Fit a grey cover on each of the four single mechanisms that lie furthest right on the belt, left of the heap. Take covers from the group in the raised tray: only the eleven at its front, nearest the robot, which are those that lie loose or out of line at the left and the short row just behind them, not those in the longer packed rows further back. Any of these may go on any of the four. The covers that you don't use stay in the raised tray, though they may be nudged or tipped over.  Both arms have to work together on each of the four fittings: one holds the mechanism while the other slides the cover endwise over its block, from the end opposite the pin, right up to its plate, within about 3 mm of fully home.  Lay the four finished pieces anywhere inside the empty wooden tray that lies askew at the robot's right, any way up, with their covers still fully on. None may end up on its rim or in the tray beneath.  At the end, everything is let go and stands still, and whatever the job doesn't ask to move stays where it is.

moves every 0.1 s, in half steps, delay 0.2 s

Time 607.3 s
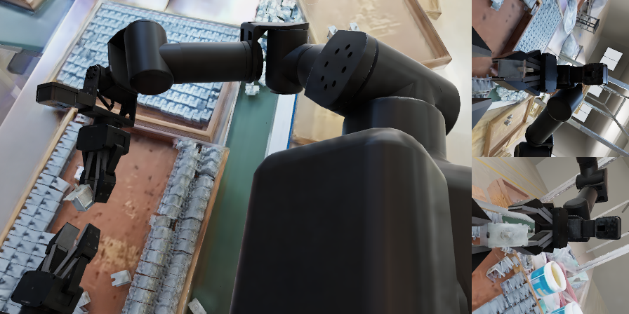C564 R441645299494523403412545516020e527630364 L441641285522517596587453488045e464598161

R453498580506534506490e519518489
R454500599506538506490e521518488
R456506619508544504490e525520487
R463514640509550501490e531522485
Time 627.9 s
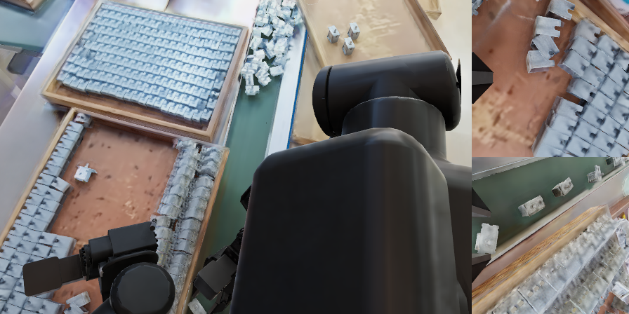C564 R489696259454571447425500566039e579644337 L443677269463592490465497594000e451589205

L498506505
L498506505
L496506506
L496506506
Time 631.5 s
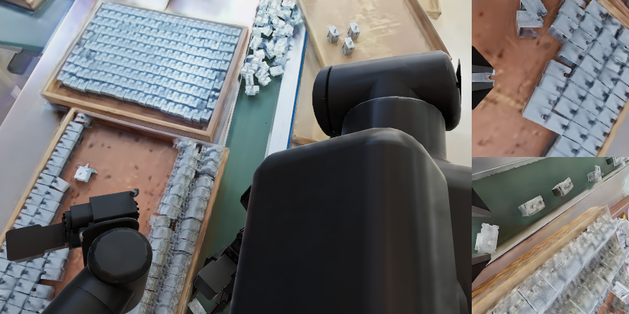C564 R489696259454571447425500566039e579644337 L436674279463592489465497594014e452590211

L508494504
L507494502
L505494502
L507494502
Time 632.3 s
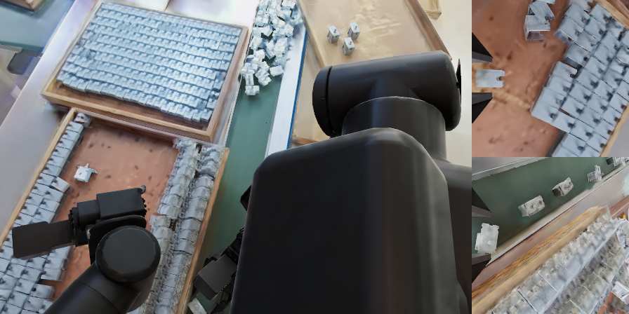C564 R489696259454571447425500566039e579644337 L439672280463592489466497594033e452589212

L508494504
L505496502
hold
hold
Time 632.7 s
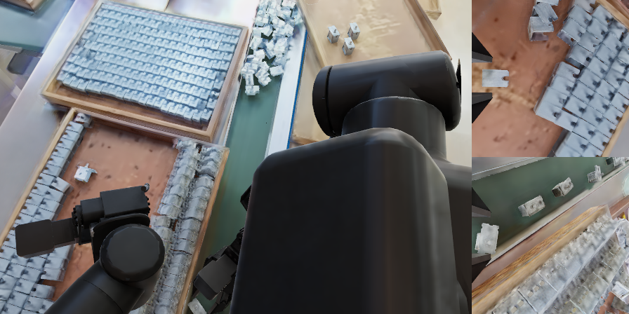C564 R489696259454571447425500566039e579644337 L440671281463592489466497594033e452589213

hold
R490504495500500500488 L504508501
R480508490500500500488 L508518504498504501500
R476510485500498500491 L512528504498506501500
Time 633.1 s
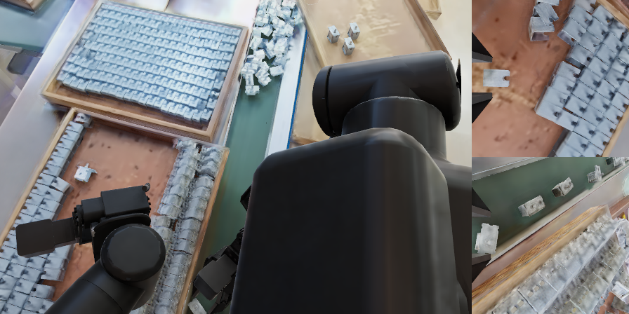C564 R488696259454571447425500566038e578644337 L440671281463592490466497594033e452589213

R484506491 L507520502
R487508492500500500490 L501518497
R486512490500500500491 L493520498
R486510490500500500494 L495518498
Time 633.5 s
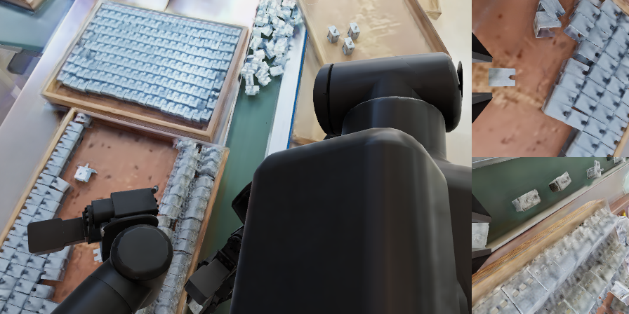C564 R484698257454571447425500566027e575646335 L442675282463592490468497595033e452591215

R489510493498500501495 L495518498
R496512493 L495520498
R495508498 L496518495
R494506496 L497514497
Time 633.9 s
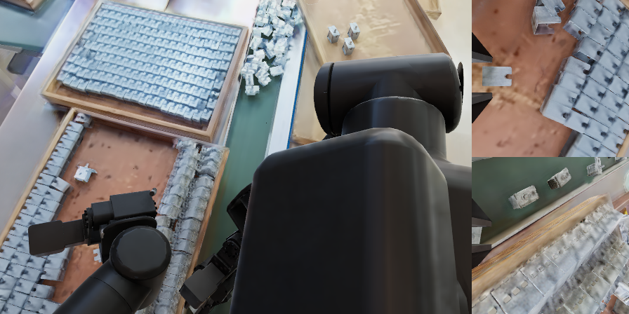C564 R483701256454571447425501566018e573648333 L441678282462592490468497595033e452592215

R494506496 L495514498
R495504498 L497512497
R494500500 L499506498
R494498500501500502484 L499502498499502498467
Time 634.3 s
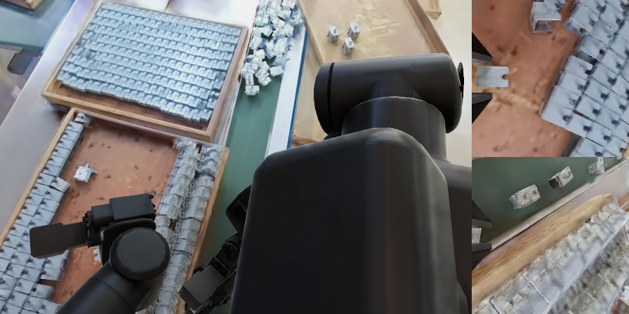C564 R482702255454571447425501566017e573648333 L440680281462592490468497595033e453594215

R494498500501500502484 L499502498499502498467
R494496502501500502492 L497500499500500500478
R494496502501502502495 L498500501500500500480
R496496501501502502495 L500500500500500500480
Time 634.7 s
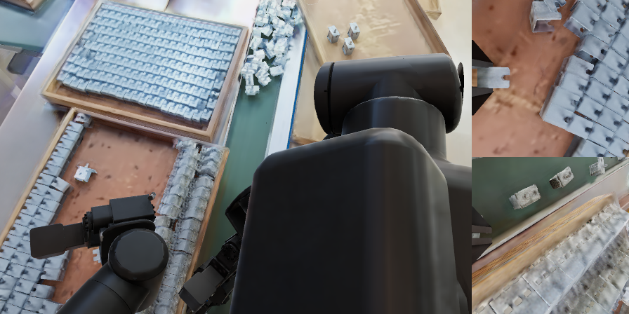C564 R482703255455571447425501566005e572648333 L440681281463592490469498595021e453594214

R496496501501500502495 L500500500500500500480
R496492501 L500490500
R496486501 L500480500
R496482501 L500472500
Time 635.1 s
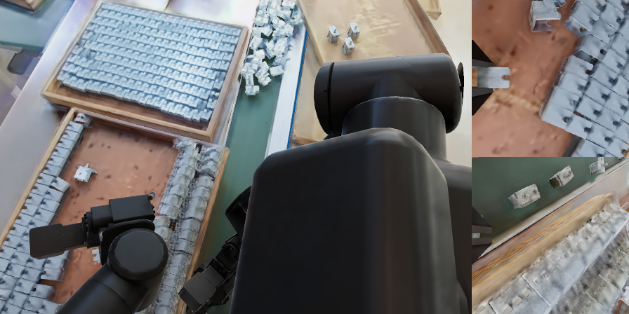C564 R482703255454571447425501566005e573648333 L440680281463592490469498595021e453594214

R496480501 L500470500
R498482501 L500470500
R498488501 L498482501
R498494501 L498494501
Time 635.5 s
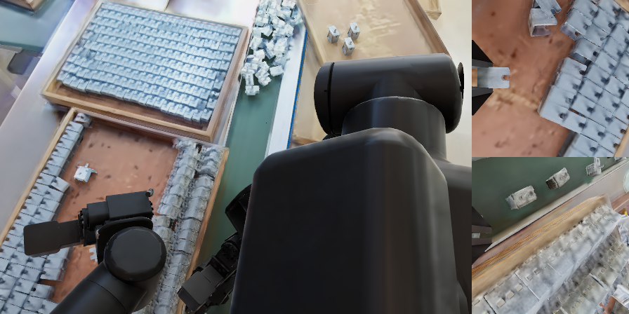C564 R482700255454571447425501566005e572648333 L440676281463592490469498595021e452591214

hold
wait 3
R503490508497502499495 L501492497503510503490
R506482513 L502484499506520504490
R510480518497502497495 L501482497508524506490
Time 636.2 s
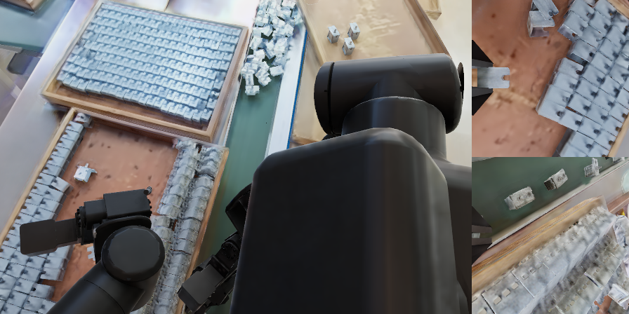C564 R482698255454571447425501566005e573648333 L440674281462592491470497595021e452590213

R514492510 L501488497505514502490
R520494508498500494495 L504496494503514503490
R524490509496500493495 L506496498506520506490
R523486511496502493495 L504496492508524506490
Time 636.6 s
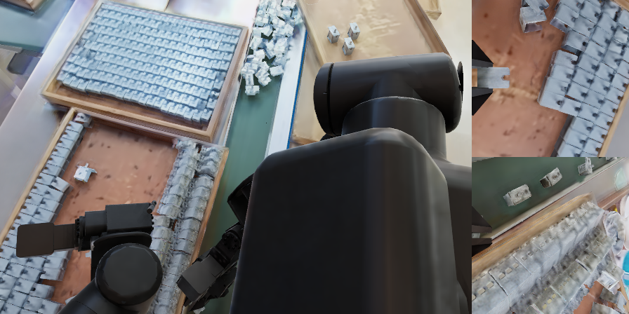C564 R482694258453570447426501567005e574647335 L440671281459591500482492598021e451587207

R524486513496502493495 L504496492508524504490
R525484511494500494495 L504498492508524506490
R525486512496500493495 L506498494508524506490e502502457
R519494506497500492495 L506500492503514503490e502508470
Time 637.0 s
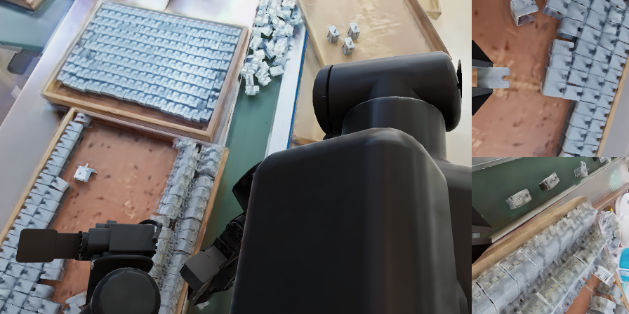C564 R484690261453570445427504568005e577645336 L441670280457589513499486599021e450584201

R518494504496500493495 L505502496505514502490
R520488508494500494495 L508498499508522504490
R521484512494502494495 L506500492506524504490
R519482512496502493495 L506498492506524506490
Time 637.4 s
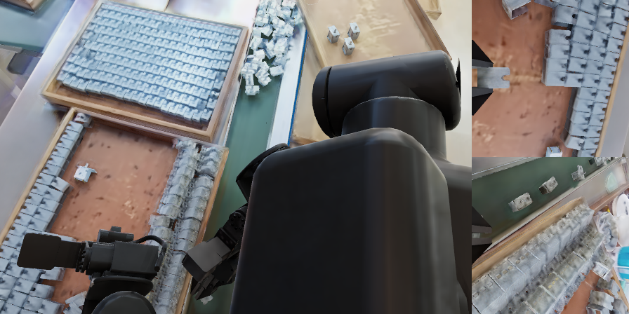C564 R486686264455569444427507568005e579643338 L442670280456587523513481597021e451584194

R518484511495502491495 L506498494508524506490
R515482512493500492495 L506500492508524504490
R513492506496500493495 L502500493503512503490
R511492507496502493495 L502498493503512503490e506502475
